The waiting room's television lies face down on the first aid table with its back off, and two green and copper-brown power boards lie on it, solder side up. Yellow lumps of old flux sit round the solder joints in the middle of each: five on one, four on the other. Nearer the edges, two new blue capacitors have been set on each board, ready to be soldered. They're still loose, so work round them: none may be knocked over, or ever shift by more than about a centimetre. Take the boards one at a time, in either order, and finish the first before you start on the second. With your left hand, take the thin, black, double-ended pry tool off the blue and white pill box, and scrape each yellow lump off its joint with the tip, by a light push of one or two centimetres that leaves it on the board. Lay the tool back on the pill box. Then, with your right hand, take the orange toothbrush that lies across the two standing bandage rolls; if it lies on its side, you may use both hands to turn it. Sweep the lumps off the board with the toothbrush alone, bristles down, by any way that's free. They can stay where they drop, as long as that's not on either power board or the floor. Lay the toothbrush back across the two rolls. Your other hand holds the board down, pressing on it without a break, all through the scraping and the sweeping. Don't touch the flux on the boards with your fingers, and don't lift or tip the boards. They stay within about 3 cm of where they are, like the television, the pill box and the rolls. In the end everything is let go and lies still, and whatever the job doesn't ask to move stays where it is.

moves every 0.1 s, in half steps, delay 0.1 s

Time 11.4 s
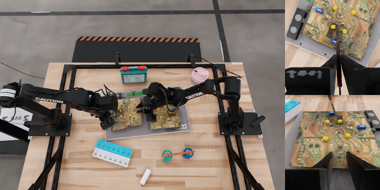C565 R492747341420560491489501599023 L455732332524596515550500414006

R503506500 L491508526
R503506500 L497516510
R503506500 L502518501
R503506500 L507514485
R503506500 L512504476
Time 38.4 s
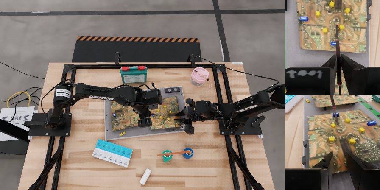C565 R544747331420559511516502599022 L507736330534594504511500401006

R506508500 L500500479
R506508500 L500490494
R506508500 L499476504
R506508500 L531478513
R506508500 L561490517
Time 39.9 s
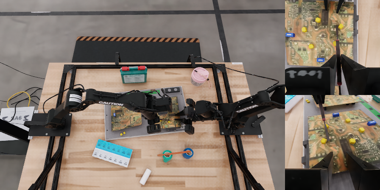C565 R544747331420559511516502599022 L517735325534594504511500401006

R506508500 L508480522
R506508500 L517490535
R506508500 L514504533
R506508500 L512508523
R506508500 L505514512
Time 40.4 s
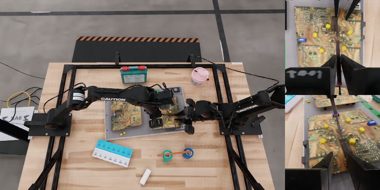C565 R544747331420559511516502599022 L520734332534594505512501401006

R506508500 L502518507
R506508500 L500512516
R506508500 L495506527
R506508500 L497500529
R506508500 L498500522
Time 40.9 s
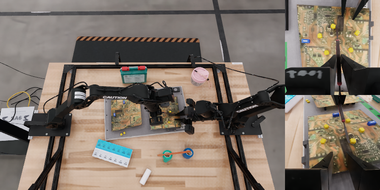C565 R544747331420559511516502599022 L520736336534594505512501401006

R506508500 L499488507
R506508500 L498476499
R506508500 L462482520
R506508500 L425496546
R506508500 L436508545
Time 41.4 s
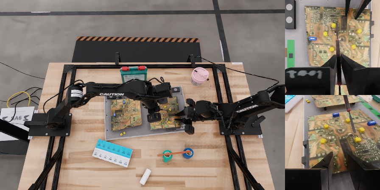C565 R544747331420559511516502599022 L513733341534594505512501401006

R506508500 L466510521
R506508500 L493512502
R506508500 L502520501
R506508500 L516512503
R506508500 L526504503
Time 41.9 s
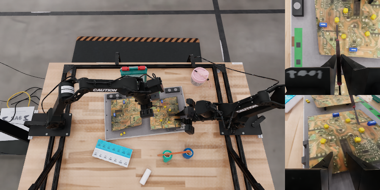C565 R544747331420559511516502599022 L510736344534594505512501401006

R506508500 L527498502
R506508500 L522498502
R506508500 L507488501
R506508500 L497476500
R506508500 L463482498
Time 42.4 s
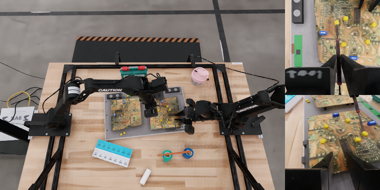C565 R544747331420559511516502599022 L514734344534594504512501401006

R506508500 L433494493
R506508500 L443508494
R506508500 L467510499
R506508500 L487514497
R506508500 L495520496
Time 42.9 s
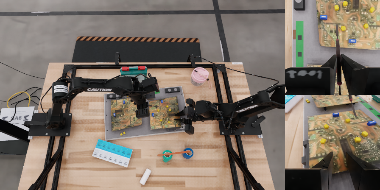C565 R544747331420559511516502599022 L503735343534594505512501401006

R506508500 L500512484
R506508500 L501504474
R506508500 L502502473
R506510500 L502502478
R506508500 L499488492
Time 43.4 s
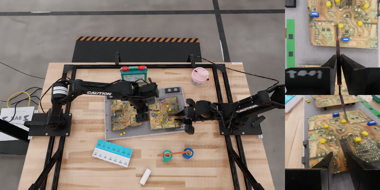C565 R544747331420559511516502599022 L504736338534594504511500401006

R506510500 L497476503
R506508500 L464470475
R506510500 L431472442
R506508500 L449488452
R506508500 L483496486
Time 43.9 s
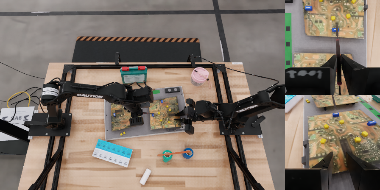C565 R544747331420559511516502599022 L495730330534594504511500401006

R506508500 L500498506
R506508500
R506508500
R506508500
R506510500
R506508500
R506510500
R506508500
R506508500
R506508500
R506508500
R506508500 L477498478
R506508500 L455494460
R506510500 L466496469
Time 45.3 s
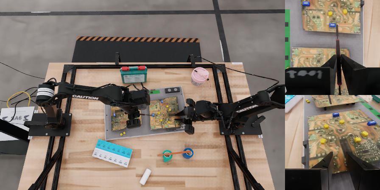C565 R544747331420559511516502599022 L491729326534594504511500401006

R506508500 L489500491
R506508500
R506508500
R506510500
R506510500
R506508500
R506508500
R506508500
R506508500
R506508500
R506508500
R506508500
R506508500
R506510500
R506488500 L485504480497512495495
R506468500 L472510461495524488495
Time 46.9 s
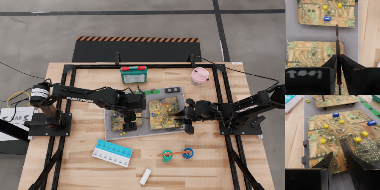C565 R544747330421560511516502599022 L489729325535593504510500400006

R507452482501498493500 L449522424491546474495
R507442467500494494500 L431530398488560464495
R515454426499488489500 L422534385486568457495
R521470397497484485500 L417532384486568457495
R525474377499480483500 L421530392487564460495
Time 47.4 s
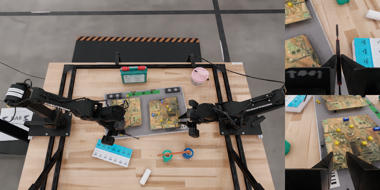C565 R547737317426567505508501600022 L473736301556578472460495408006

R526474376498480480500 L426526399488560464495
R525476377498480480500 L452532433492540475495
R524476382498480480500 L472540461496524486495
R518482410499486486500 L490538487498508496495
R513488438501490490500 L497536495
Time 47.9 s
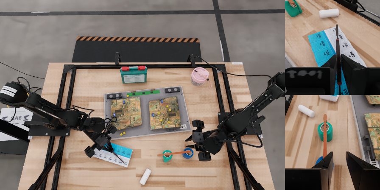C565 R553731289438578493491502600022 L463745286557565449433501426006

R505494473501496496500 L500522500
R501496490 L500508500
hold
hold
hold
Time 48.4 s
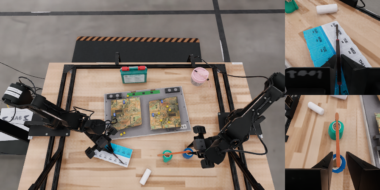C565 R554730285439579492490502599022 L463747286557565449433501426006

R481516497 L500500500500500500517
R463532498501500496500 L500500500500500500517
R450548497 L500500500500500500514
R446558496501500496500
R466554497 L497480500
R488542498 L497458500
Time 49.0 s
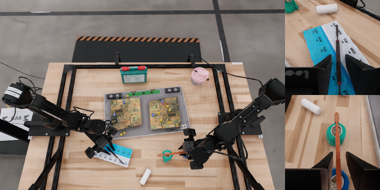C565 R543741285441581493490501599022 L463746286557565449433501426021

R501522498 L510448516500496500500
R502508501 L521448528498492499500
L545466561498482499500
L563484587500474497500
L575494607500470497500
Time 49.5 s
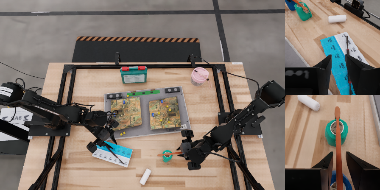C565 R543744284442581493490501599022 L470737297563564456443500418021

L578494610500468497500
L579492611500468497500
L579490608500468497500
L578492610498468499500
L579492611498468499500
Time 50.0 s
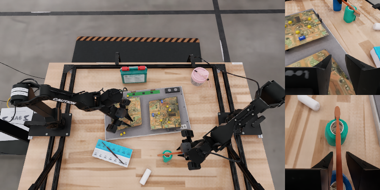C565 R544744284442581493490501599022 L489735325574563475467501406021

L576490608500468497500
L573490606500468497500
L557494579498476499500
L539496556498484499500
L518498525500492500500
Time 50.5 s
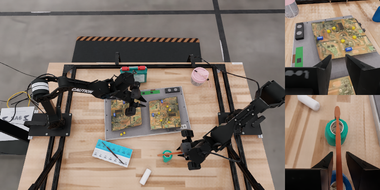C565 R544744285442581493490501599022 L505734346578562491489500401021

L506498508
hold
hold
hold
hold
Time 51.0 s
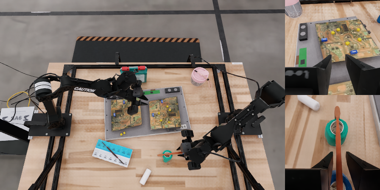C565 R544744285442581493490501599022 L505734347578562493491500400021

R498500499500500500478 L510514498
R500502500501500498478 L522526495
R500500500500500500489 L536546491500502500500
R500500500500500500494 L543558489
R502478501500500500494 L528554492
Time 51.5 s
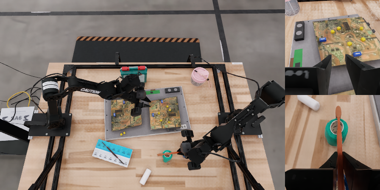C565 R544744285442581493490501599007 L512742346578562492490500401021

R502456501500500500494 L510544498
R511460533 L502532501
R521476562500500497493 L500522500
R536496603 L497516500
R546504625504498495493 L496514499
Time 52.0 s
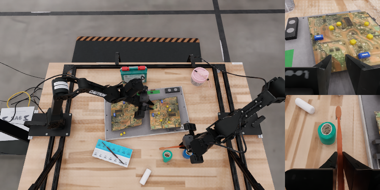C565 R547737296443582493490502600008 L514747346580560492489501401021

R550510636504500495493 L494512500
R549508635504500495493 L494512500
R537506602 L494512500
R528504573503498497493 L496512499
R513500534 L494512498
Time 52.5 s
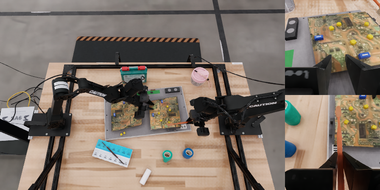C565 R558739323446584494490501600008 L514747346580560492489501401021

R504498511 L494512498
L493514499
L493514499
L494514500
L494514500
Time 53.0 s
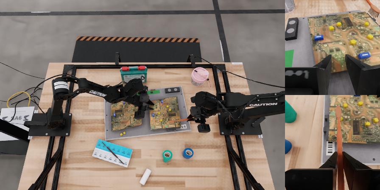C565 R558738325446584494490501599008 L514747346580560492489501401021

L494512498
L494512498
L493514499
L493514499
L493514499
L494514500
L493514499
L494512500
L496514499
R502506491 L494512498
R504510483 L496512499
R507512480 L493514499
R506512484 L493514499
R502522491 L494514500
R500528497 L493514499
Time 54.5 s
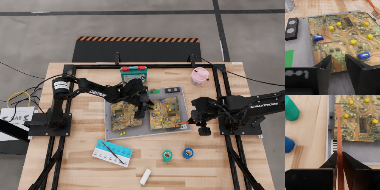C565 R559742321446584494490501599008 L514747346580560492489501401021

R498520512 L494512500
R499508520 L494514498
R495502543 L494512498
R492500559 L494512500
R490500568503500500493 L493514499
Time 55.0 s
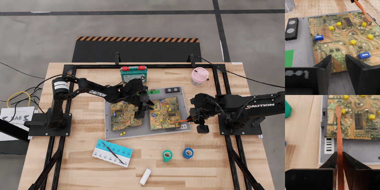C565 R559744329446584494490501600008 L514747346580560492489501401021

R492498566 L494512500
R492498566 L494514498
R492500566 L494512498
R492500566 L494512500
R493500567501500498493 L493514499
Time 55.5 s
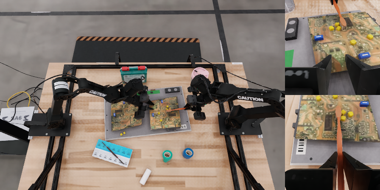C565 R556744345446584494490501600008 L514747346580560492489501401021

R492500566 L494512500
R492500566 L494514498
R492500566 L494512498
R492498566502500501493 L494512500
R495478546 L493514499
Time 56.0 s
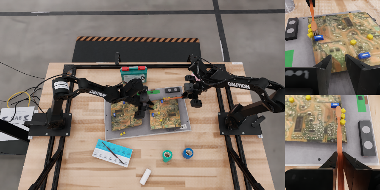C565 R554744361446584494491501600008 L514747346580560492489501401021

R497458529 L494512500
R486470488 L494514498
R478490458 L494512498
R463502417 L494512500
R451500394497500500493 L493514499
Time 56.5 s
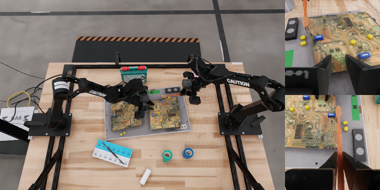C565 R550739356446584494490500599008 L514747346580560492489501401021

R460508414 L494512500
R476514448 L494514498
R491522479 L494512498
R498530493 L494512500
R502520491 L493514499
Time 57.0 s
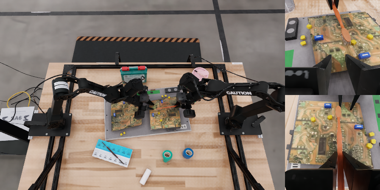C565 R544743344446584494490501599008 L514747346580560492489501401021

R503508481 L494512500
R503502459 L494514498
R506502443497500500493 L494512498
R508502434 L494512500
R510500435 L493514499
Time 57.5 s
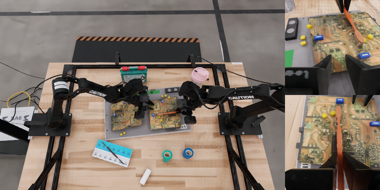C565 R545744333447584493489501599008 L514747346580560492489501401021

R508500434 L494512500
R507500433499502502493 L494514498
R508502434 L494512498
R509500437497500500493 L494512500
R506478455 L493514499
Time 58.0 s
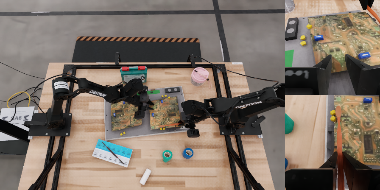C565 R547744317446584494490501599008 L514747346580560492489501401021

R505458473 L494512500
R502468488 L494514498
R501490498 L494512498
L494512500
L493514499
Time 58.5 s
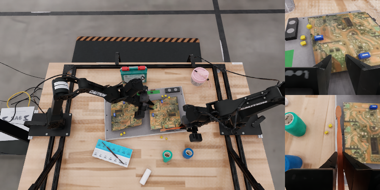C565 R548739314446584494490501599008 L514747346580560492489501401021

L494512500
L494514498
L494512498
L494512500
L493514499
L494512500
L494514498
L494512498
L494512500
L493514499
L494512500
L494514498
L494512498
R507500526500506500493 L494512500
R513500550500512500493 L493514499
R526502597501520498493 L494512500
R533504629501526498493 L494514498
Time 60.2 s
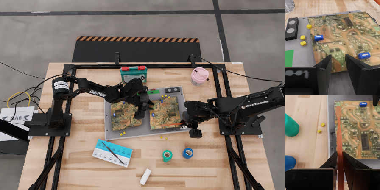C565 R550739324446584498498501600008 L514747346580560492489501401021

R535504639503528500493 L494512498
R534502630503528500493 L494512500
R524506593500518500493 L493514499
R513514556500508500493 L494512500
R505524522 L494514498
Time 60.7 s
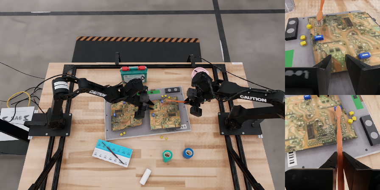C565 R557740350446584508516501599008 L514747346580560492489501401021

R502530507 L494512498
R502522510 L494512500
R505510519 L493514499
R506500536 L494512500
R507500548 L494514498
